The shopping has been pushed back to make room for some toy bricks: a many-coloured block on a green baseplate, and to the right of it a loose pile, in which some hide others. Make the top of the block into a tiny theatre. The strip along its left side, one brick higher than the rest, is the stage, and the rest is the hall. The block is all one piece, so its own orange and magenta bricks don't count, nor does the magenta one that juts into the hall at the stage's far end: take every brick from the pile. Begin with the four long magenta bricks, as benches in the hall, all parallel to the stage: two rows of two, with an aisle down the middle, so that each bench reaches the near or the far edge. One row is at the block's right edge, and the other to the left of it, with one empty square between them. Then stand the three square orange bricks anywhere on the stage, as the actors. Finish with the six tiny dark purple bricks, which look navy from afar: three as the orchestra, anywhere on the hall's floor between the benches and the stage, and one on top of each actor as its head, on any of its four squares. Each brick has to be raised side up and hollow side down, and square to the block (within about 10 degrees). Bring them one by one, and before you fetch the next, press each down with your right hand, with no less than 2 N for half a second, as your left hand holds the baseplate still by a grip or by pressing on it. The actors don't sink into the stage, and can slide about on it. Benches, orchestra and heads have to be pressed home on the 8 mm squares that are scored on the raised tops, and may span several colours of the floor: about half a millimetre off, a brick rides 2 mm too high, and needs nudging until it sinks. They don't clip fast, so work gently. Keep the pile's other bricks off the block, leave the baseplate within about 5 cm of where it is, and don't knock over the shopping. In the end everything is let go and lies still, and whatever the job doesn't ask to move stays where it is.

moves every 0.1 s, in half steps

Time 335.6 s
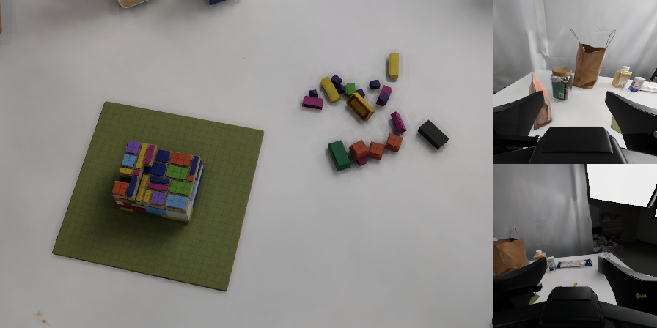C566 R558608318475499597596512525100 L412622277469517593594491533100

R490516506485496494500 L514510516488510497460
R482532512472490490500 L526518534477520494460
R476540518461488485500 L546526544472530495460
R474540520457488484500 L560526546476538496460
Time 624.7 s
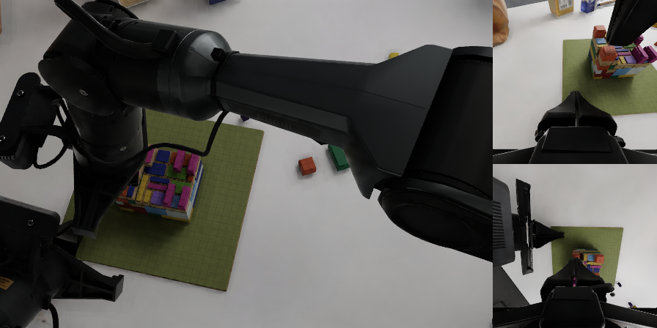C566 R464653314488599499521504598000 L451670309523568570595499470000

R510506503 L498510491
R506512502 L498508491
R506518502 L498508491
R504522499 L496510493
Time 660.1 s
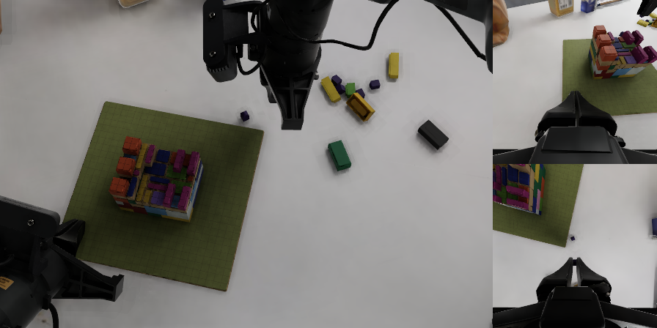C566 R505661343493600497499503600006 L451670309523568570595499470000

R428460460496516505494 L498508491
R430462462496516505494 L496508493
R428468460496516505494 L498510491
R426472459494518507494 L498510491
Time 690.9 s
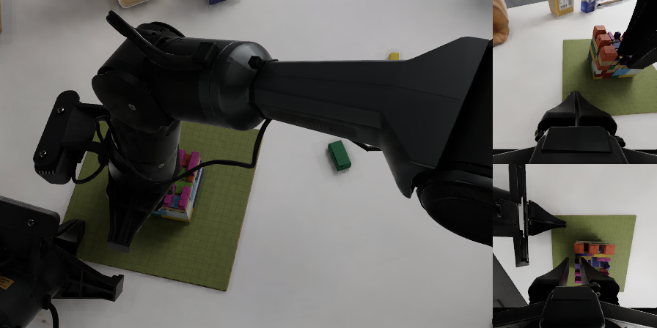C566 R469659311485599495521508597019 L451670309523568570595499470000

R498484506 L498510491
R499490504 L498510491
R501496504 L498508491
L498508491
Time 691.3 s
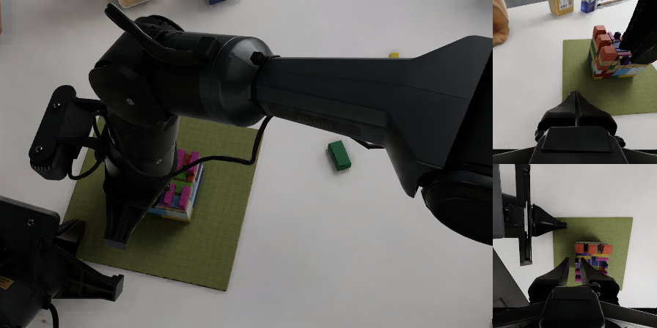C566 R469656311484599495521508597019 L451670309523568570595499470000

L496510491
L496510491
L496508493
L498508491
R504500501500500500480 L498510491
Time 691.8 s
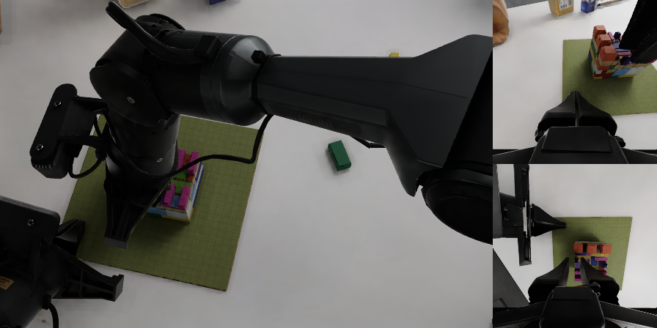C566 R469656311484599495522508597019 L451670309523568570595499470000

R507500504500500500480 L498510491
R509500505500500500493 L498508491
R512502501 L498510491
R511504499 L498510491
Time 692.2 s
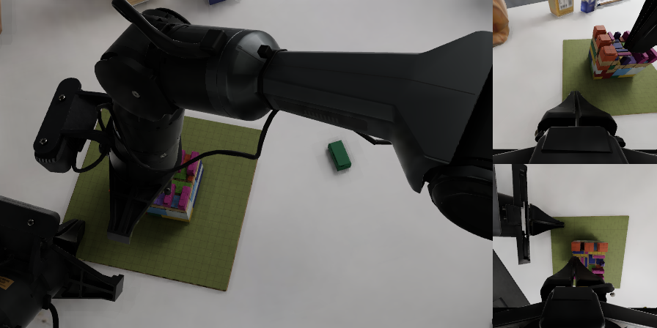C566 R470656312484599496523508597000 L451670309523568570595499470000

R507506496 L496508493
R505510497 L496510491
R505514495 L498510491
R505518497 L498508491
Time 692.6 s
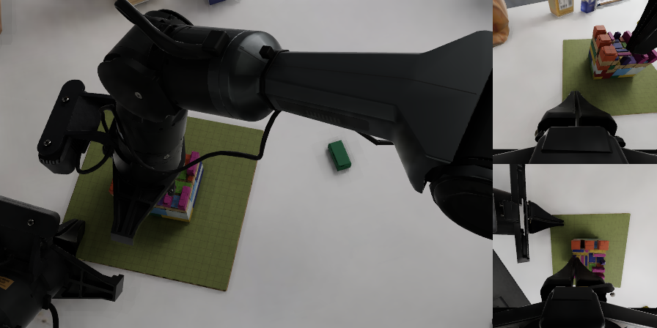C566 R471656312485599495523508597000 L451670309523568570595499470000

R502518499 L498508491
R501520498 L496510491
R499522498 L496510491
R499524498 L496508493
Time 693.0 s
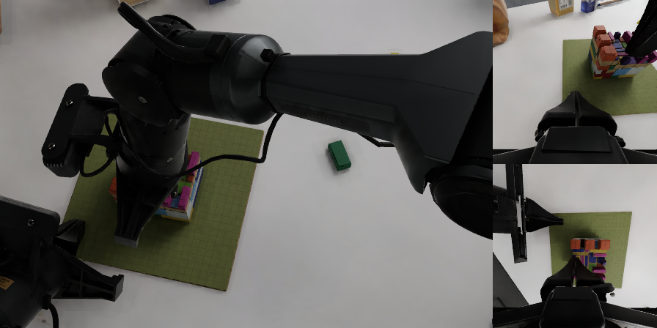C566 R471658312484599495523508597000 L451670309523568570595499470000

R499524498 L498508491
R499522498 L498510491
R499518498 L498510491
R501518498 L498508491
R501518498 L498508491
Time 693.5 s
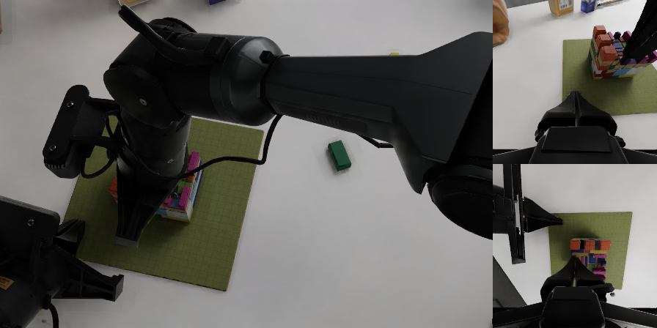C566 R471658312484599496522508597000 L451670309523568570595499470000

R501518496 L496510491
R501516498 L496510491
R501516498 L496510491
R501514498 L498508491
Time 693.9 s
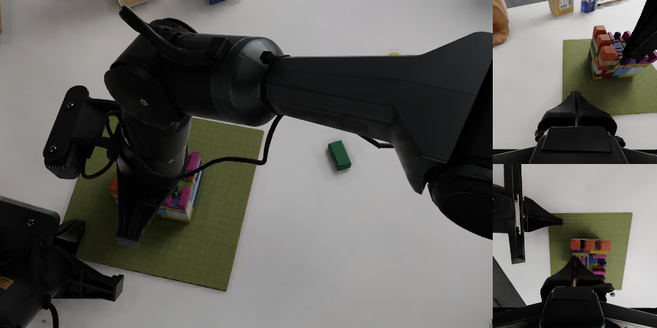C566 R471658312484599496522508597000 L451670309523568570595499470000

R501514498 L498508491
R501514498 L498510491
R501514498 L496510493
R501514498 L496510491
R501514498 L498508491
R501514498 L498508491
R501514496 L498510491
R501514498 L496510491
R501514498 L496508491
R502492499 L496508493
R504472499 L498510491
R504474499 L498510491
R503478497 L498510491
R525468513501490490500 L496510491
R548456530502480484500 L496508491
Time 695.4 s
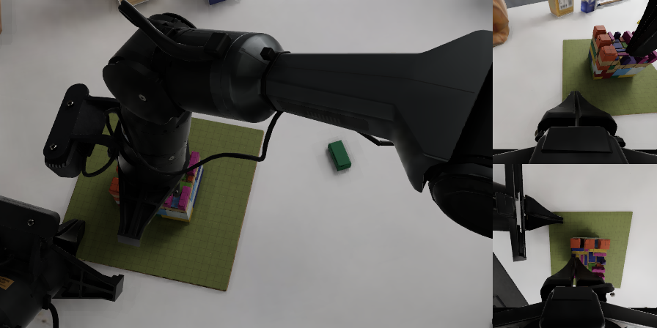C566 R473657313487599495520508598000 L451670309523568570595499470000

R544458527504482487500 L498510491
R555468534503484488519 L498508491
R564476538503486490519 L498508491
R571480542503484490513 L496510493
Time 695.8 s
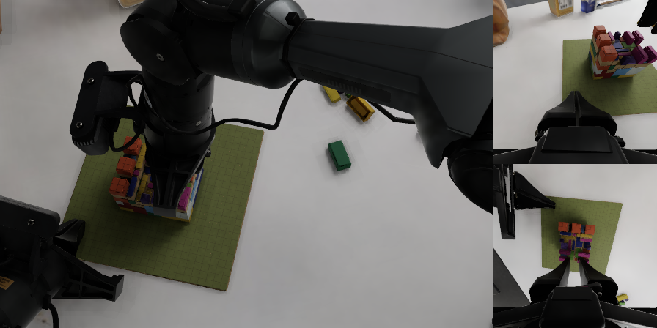C566 R481654319493600495512506599017 L451670309523568570595499470000

R581484545503486488500 L496510493
R583488544503486488500 L498508491
R580490543503486490500 L498508491
R580492543503486490500 L498510491
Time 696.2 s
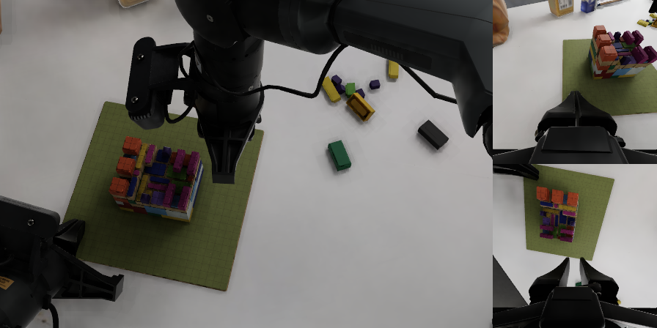C566 R492654326498600496506504600018 L451670309523568570595499470000

R581494545503486490500 L496510491
R578494542505486491500 L498508491
R579496545505486491500 L498508491
R579498545505486491500 L498510491
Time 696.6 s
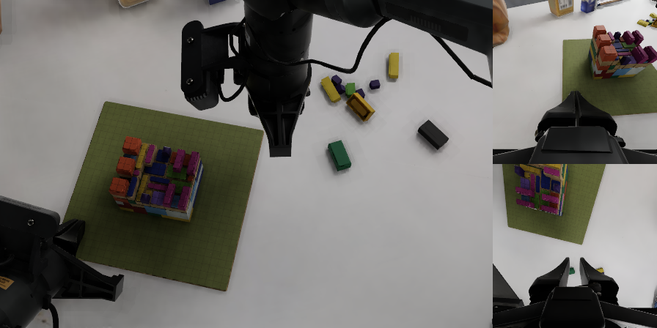C566 R506655334503600496498504600018 L451670309523568570595499470000

R575498545504488493500 L496510491
R575502545504488493500 L496508493
R574504547506486493500 L496510491
R573504545507486491500 L498510491
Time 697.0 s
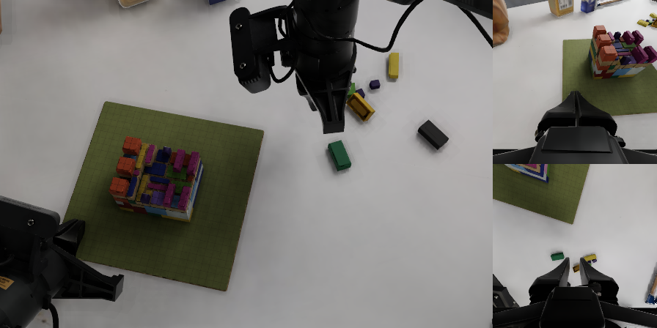C566 R518658341508600498492503600018 L451670309523568570595499470000

R571506544507486491500 L498510491
R564506540507486491500 L498508491
R554508536504486493500 L498508491
R546508529504488493500 L498510491
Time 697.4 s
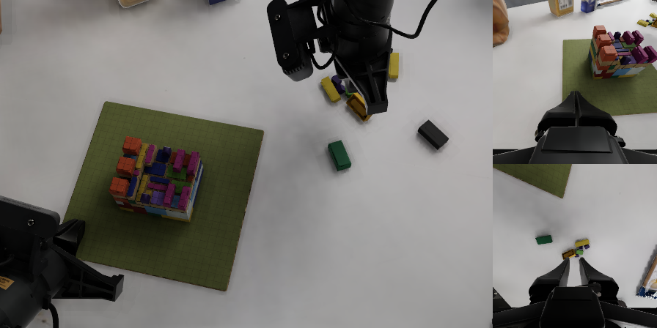C566 R527659346511599501486501599018 L451670309523568570595499470000

R533504517502492494500 L496510491
R525506513502494494500 L496508493
R520508510501494496500 L496508491
R520510510501496496500 L498510491
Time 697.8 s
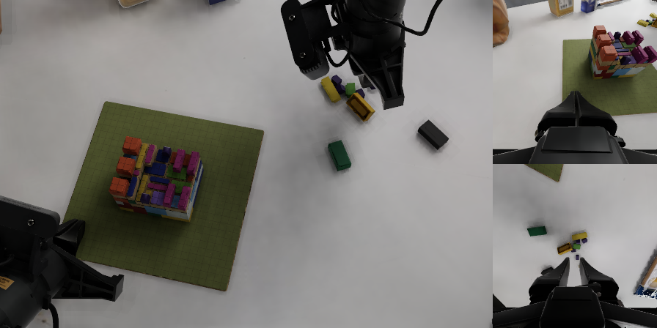C566 R531661349513599502482500598018 L451670309523568570595499470000

R518510509501496496500 L498510491
R518508509501496496500 L498508491
R516506509503496497500 L498508491
R516506509501496496500 L498510491
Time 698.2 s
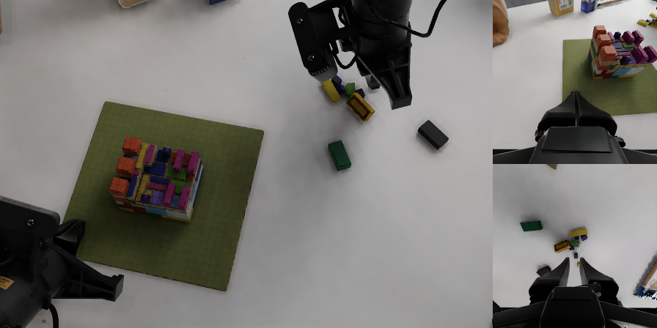C566 R534663351514599503480500598018 L451670309523568570595499470000

R515504506 L496510493
R511500505 L496510493
R508498502 L498508491
R504496501 L498508491
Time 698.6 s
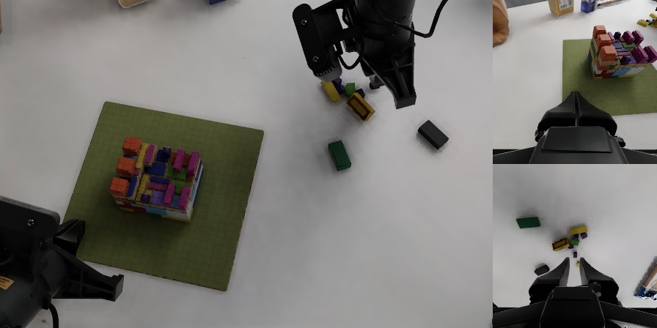C566 R535664351514599503479500598018 L451670309523568570595499470000

R504496501 L498510491
R504496501 L498510491
R504496501 L498508491
R504496501 L498508491
R502496501 L496510493
R502496501 L496510493
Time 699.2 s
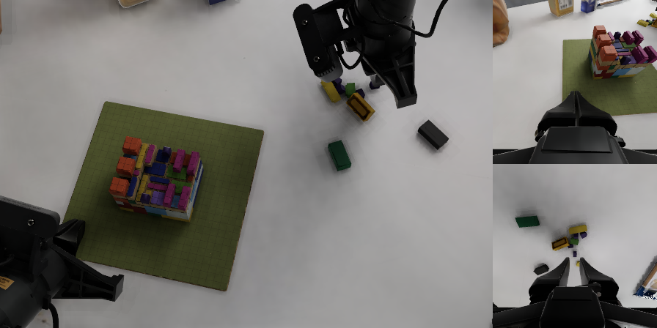C566 R535664351515599503479500598018 L451670309523568570595499470000

L498508491
L498508491
L498510491
L496510491
R496508501504500495500 L498510491
R494518500505500489500 L498508491
R494522500504500487500 L498508491
R493522496503500490500 L496510491
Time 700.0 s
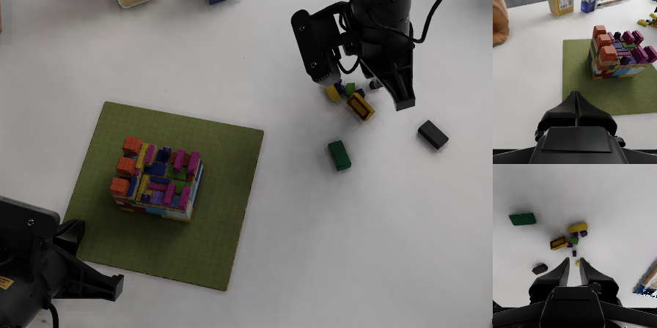C566 R536666352520598505479499598018 L451670309523568570595499470000

R493520496 L496510493
R492520500 L496508493
R493524496 L498508491
R495528495 L498510491
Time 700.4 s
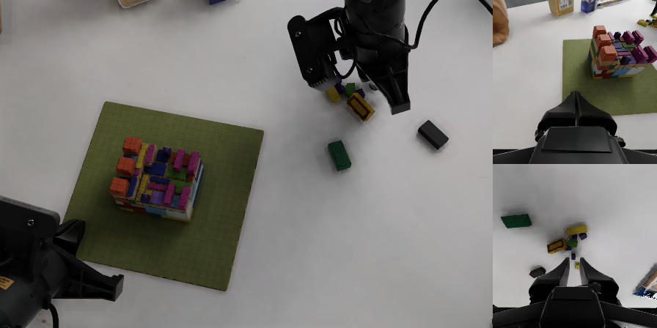C566 R536668352521598506479498598018 L451670309523568570595499470000

R496524493 L498510491
R495518495 L498508491
R495512495 L498508491
R495510495 L498510491
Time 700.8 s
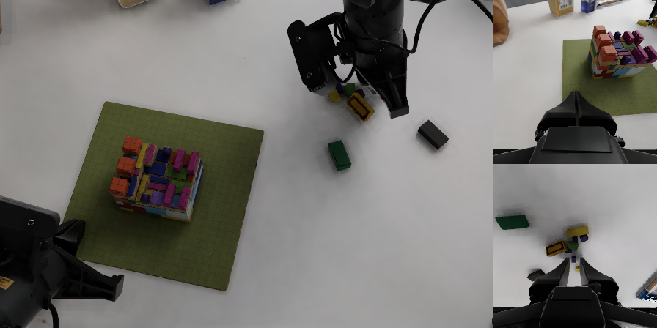C566 R536669352521598506479499598018 L451670309523568570595499470000

R495508495 L496510491
R495508495 L498508491
R495508495 L498508493
R497504495499500498482 L496510491
R499502498498500499482 L496510491
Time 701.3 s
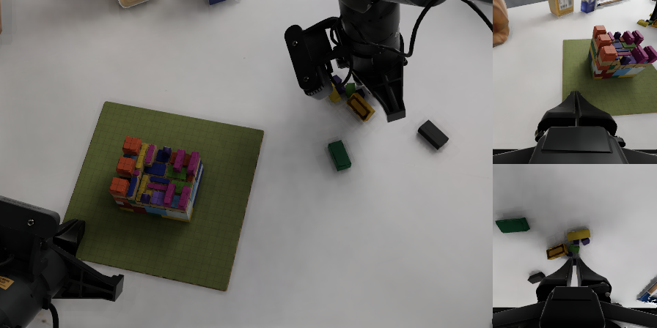C566 R535671351522597506479499598006 L451670310523568570595499470000

R500500500500500500493 L498510491
R499500502500500500494 L498510491
R499500502500500500494 L496508491
L496510491
L498510491
L498510491
L498508491
L496508493
L496510491
L496510491
L498508491
L498508491
L498510491
L498510491
L496508493
L496510491
R501482498 L498510491
R501464496 L498510491
R490464520509508511494 L498508491
R480468542519516520494 L496508491
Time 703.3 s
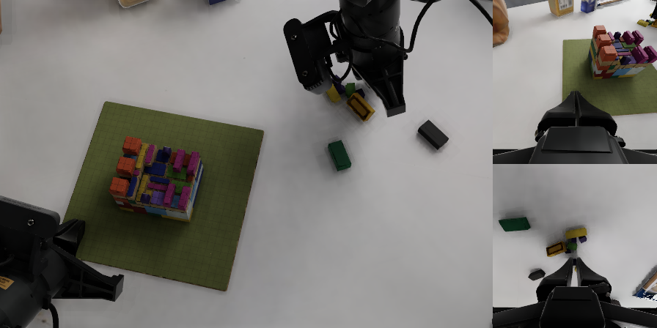C566 R535668352521597507479498598006 L451670310523568570595499470000

R468474557527520528494 L496510491
R461476568532524534494 L496510491
R456472569534524534494 L498508491
R454470570534524536494 L498508491
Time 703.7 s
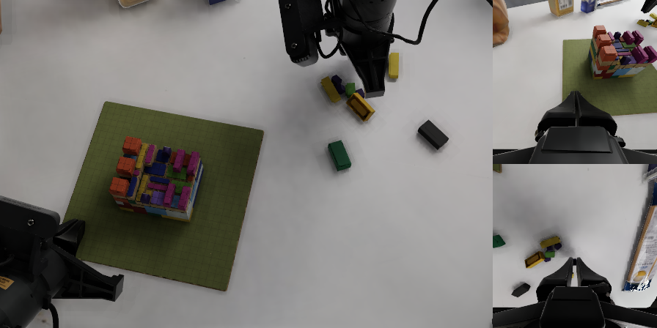C566 R529667362508598521491480598006 L451670310523568570595499470000

R450468567533524538494 L498510491
R448466567533522538494 L496510491
R443462563531522540494 L496508491
R440462560531520540494 L496510491
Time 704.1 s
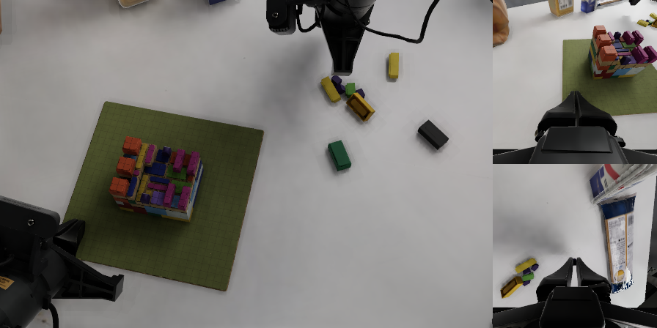C566 R520664372493593537507464593006 L451670310523568570595499470000

R437462557528520541494 L498510491
R433462554528518543494 L498508491
R432466550525516544494 L498508491
R427464546525516546494 L496510493
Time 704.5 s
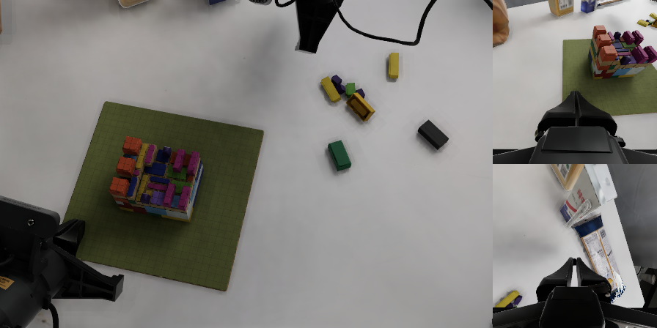C566 R511660380478583551524454586006 L451670310523568570595499470000

R425466539523514546494 L496510491
R423464537523514546494 L498510491
R423466531520512547494 L498508491
R422468528520512549494 L498508491
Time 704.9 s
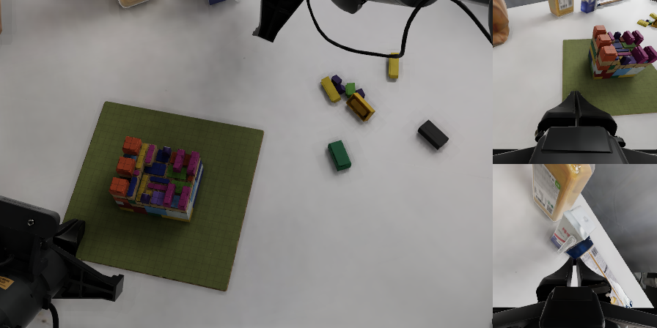C566 R500658386464571561540453578006 L451670310523568570595499470000

R423470522517512550494 L496510491
R426472521517512552494 L496510491
R427478515515510552494 L496510493
R429482510512508553494 L498508491
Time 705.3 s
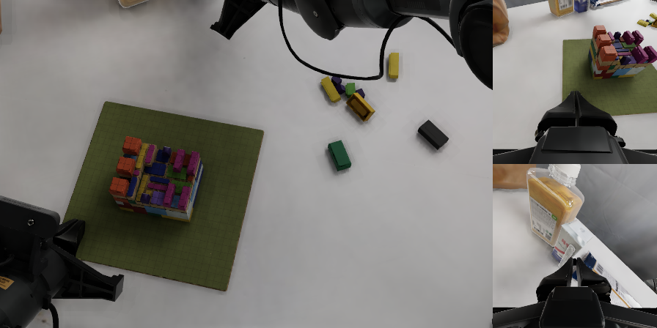C566 R490658388454558567554459573006 L451670310523568570595499470000

R433488502510508553494 L498508491
R436494499508508554494 L498510491
R440502492508506554494 L498510491
R444514487506506554494 L498508491
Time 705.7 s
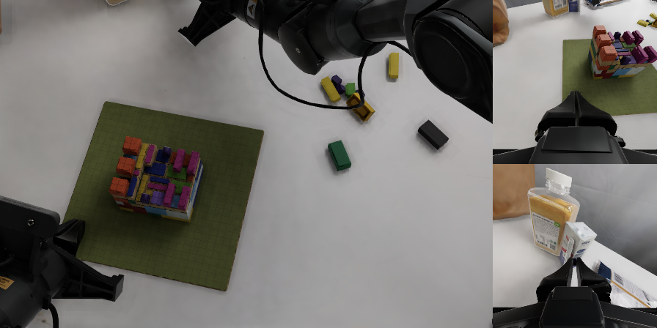C566 R480660388443539572569475568006 L451670310523568570595499470000

R454530479504506553494 L498508491
R462544473500506552494 L496510491
R476556468499504543494 L496510491
R489558472497504534494 L496510493
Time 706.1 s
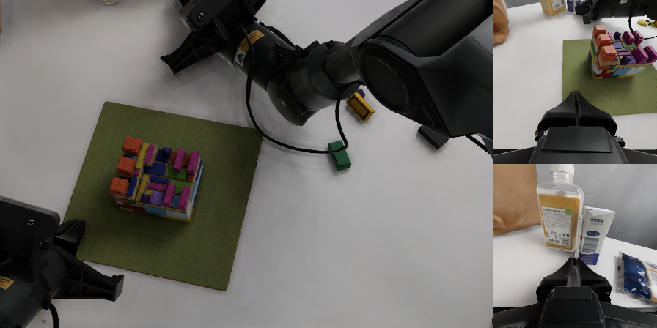C566 R474668385438525574575492566006 L451670310523568570595499470000

R500500500500500500494 L498508491
R500500500500500500494 L498510491
R501512496496498491494 L498510491
R502510494 L496508493
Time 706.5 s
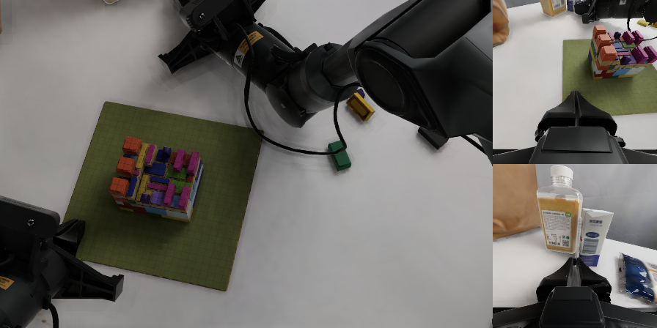C566 R474668385437523574575494566006 L451670310523568570595499470000

R501510496 L498510491
R509500490494500498494 L498510491
R517490482492500500494 L498508491
R523484475489500501494 L496508491
R521474475489500503494 L496510493
R531472461489502501494 L498510491
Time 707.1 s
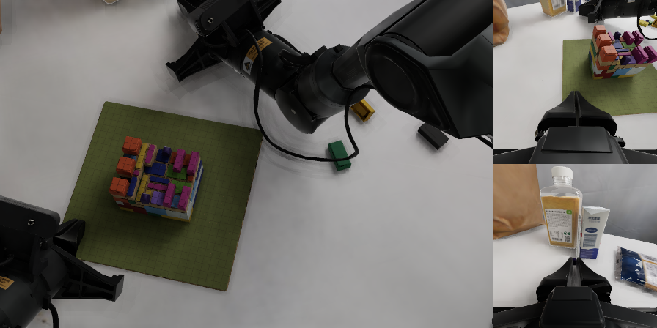C566 R477668380437528573575498566006 L451670310523568570595499470000

R542476445488502497494 L498510491
R538482452493502496494 L498508491
R540482451493502496494 L496508493
R544478446495502496494 L496510491
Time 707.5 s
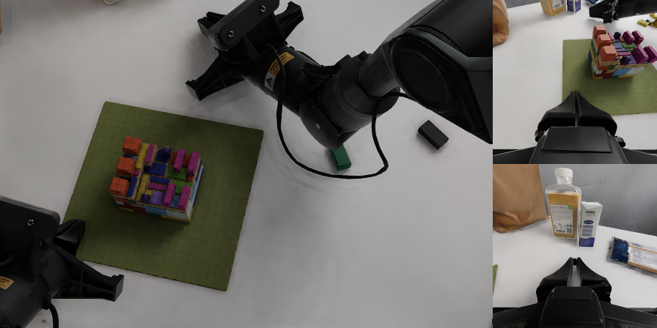C566 R484667371439536571575499566006 L451670310523568570595499470000

R547474442495502496494 L498510491
R550474439495502496494 L498508491
R550476437495502495494 L498508491
R547478440495502496494 L496510491
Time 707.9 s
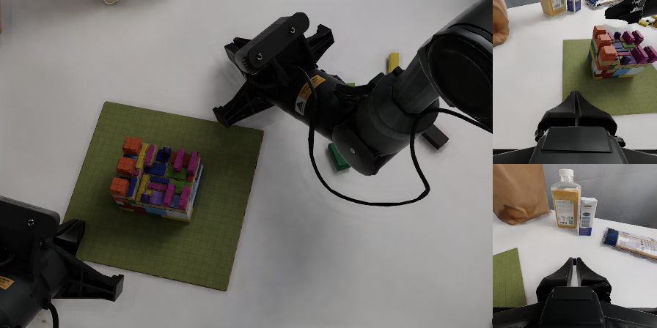C566 R493666361441542569575499566006 L451670310523568570595499470000

R547484440495502495494 L498510491
R549492441495502495494 L498508491
R534492458 L498508491
R524502471497502497494 L496510491
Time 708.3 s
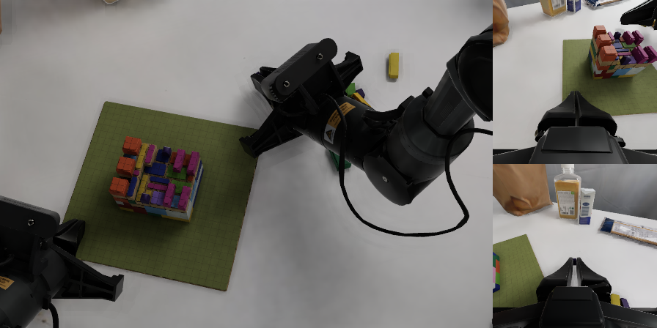C566 R500667352443548567576499565006 L451670310523568570595499470000

R517510482497502497494 L496510491
R511512489 L496510491
R506512493 L498510491
R502506499 L498508493
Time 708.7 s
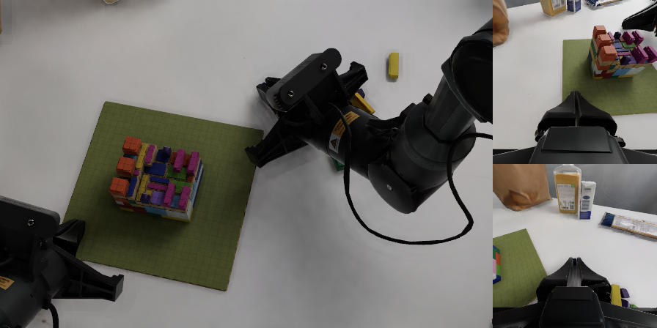C566 R501669350444550566576499565006 L451670310523568570595499470000

L498508491
R502494501 L496510491
R502494501 L498510491
R502494501504502501514 L496508493
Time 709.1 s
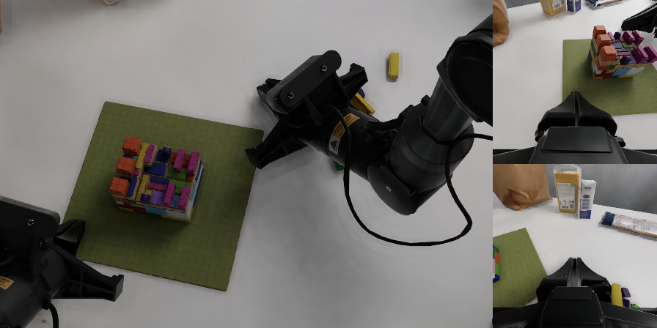C566 R501669350444549566576499565007 L451670310523568570595499470000

R502494501502502501508 L496510491
R502498499502500501505 L496510491
L498508491
L498508491
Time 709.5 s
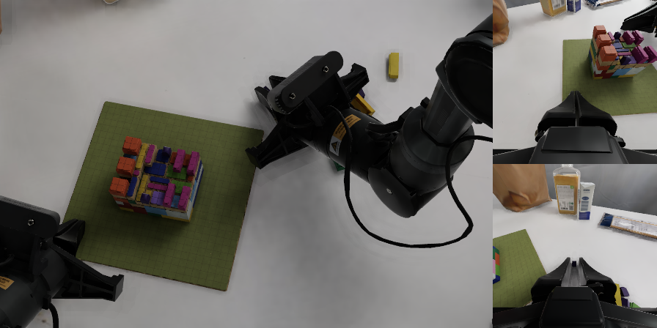C566 R501669350444548567576499565014 L451670310523568570595499470000

L498510491
L498510491
L498510491
L498510491
R500490500 L496508491
R500478500 L496508493
R500478500487500488500 L496510493
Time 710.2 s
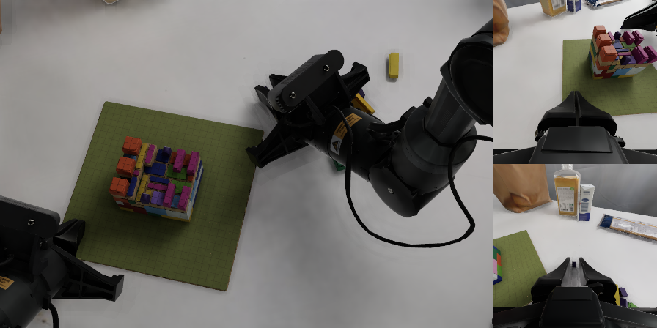C566 R501668350444549567576499565014 L451670310523568570595499470000

R502482501477500479500 L498510491
R502490501466500472504 L498508491
R500490500464500472500 L498508491
R502490501465502470500 L498510491
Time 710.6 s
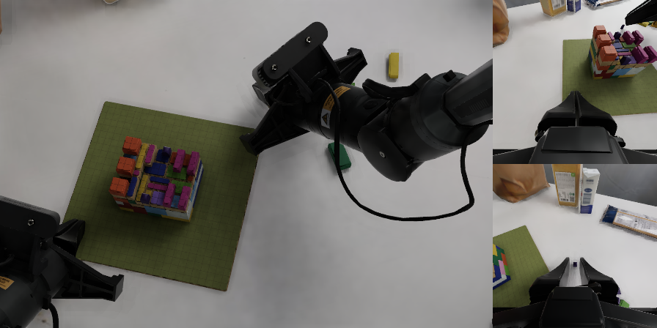C566 R501666349452566557576499565018 L451670310523568570595499470000

R504490501465502470500 L498510491
R504490501463502469500 L498510491
R502490499462502471500 L498508491
R502490499462500471500 L498508491
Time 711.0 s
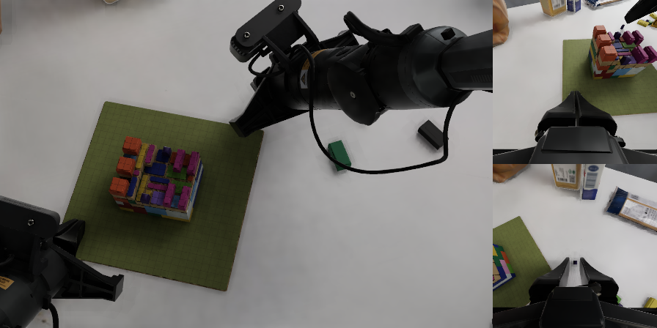C566 R501665349464583542575499566018 L451670310523568570595499470000

R506490500465502470500 L498508491
R508492500465502468500 L496510491
R511498497464502465500 L496510491
R510500494462502465500 L496510491
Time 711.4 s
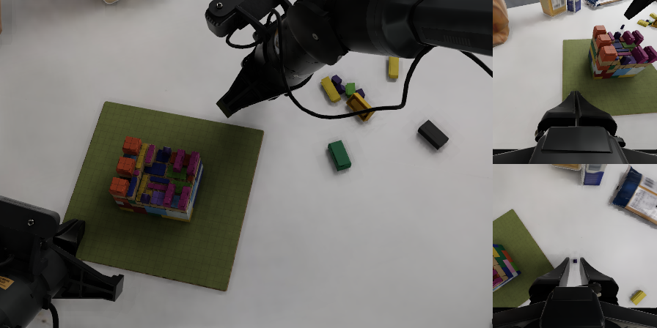C566 R501664350479594526575499566018 L451670310523568570595499470000

R508500492461502467500 L498508491
R508502492463502467500 L498508491
R509502490465500468500 L498510491
R509502490475500477500 L496510491
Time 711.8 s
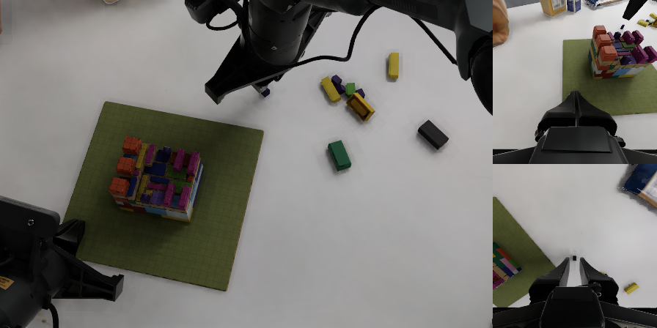C566 R501664350495600508575499566018 L451670310523568570595499470000

R508498492485500486500 L496510491
R508496494493502494500 L496508493
R505494497 L498508491
R502494499 L498510491
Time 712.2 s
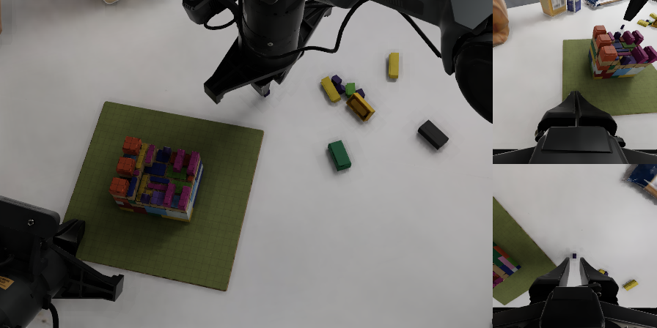C566 R502665349498600504575499566018 L451670310523568570595499470000

R502494499 L498510491
R500494500 L498508491
R502496499 L498508491
L496510491
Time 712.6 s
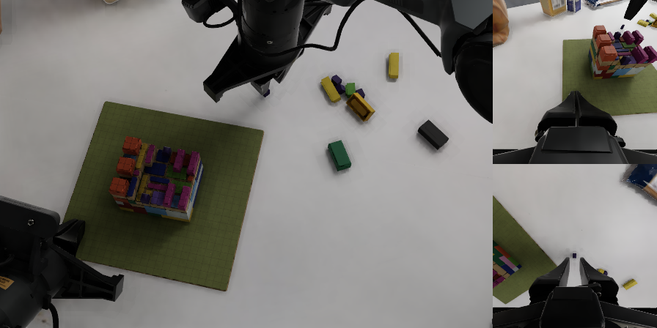C566 R502664349499600504575499566018 L451670310523568570595499470000

L496510491
L496510491
L498508491
L498510491
R497508503501500502500 L498510491
R496516507 L496508493
R496522507503500505500 L496508491
R496522505 L496510491
R497524503 L498510491
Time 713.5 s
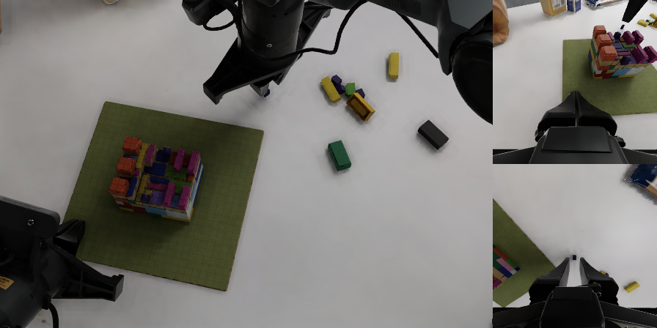C566 R501666350498600504575499566018 L451670310523568570595499470000

R497524503 L498510491
R499526502 L498508491
R500528500 L498508491
R500522500 L498510491
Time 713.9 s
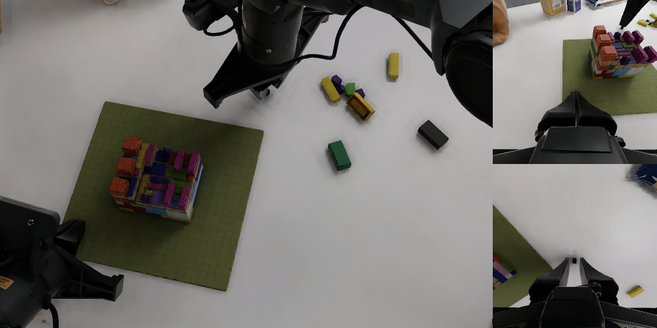C566 R501669350498600505575499566018 L451670310523568570595499470000

R500516500 L498510491
R500512500 L496508493
R500510500 L496508491
R500510500 L498510491
